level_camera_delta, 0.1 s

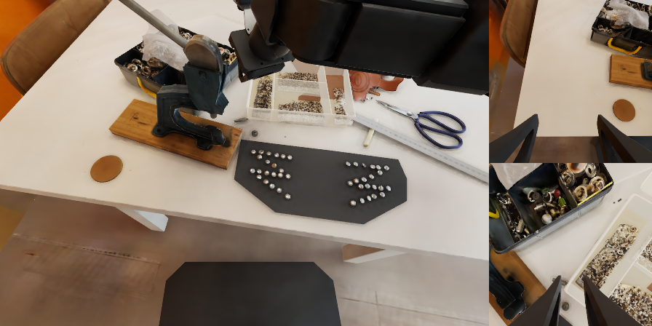R 8 288 368, -29 90 33, 87 11 47, 24. L -428 204 192, 13 67 73, 99 -1 -17, 64. Base. Camera 383, 0 87 50, 100 0 0

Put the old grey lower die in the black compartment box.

R509506488502502501507 L500500500500500500500 B500500500
